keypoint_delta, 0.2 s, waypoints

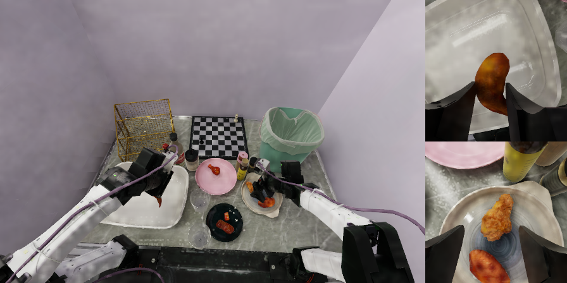R 213 745 352, -62 64 45, 60 3 80, 71. L -186 641 305, 12 84 53, 88 16 -46, 37. Camera 809, 2 77 63, 100 -3 0

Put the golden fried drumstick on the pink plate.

R498513507496497502502494508 L500500500496499502504501498
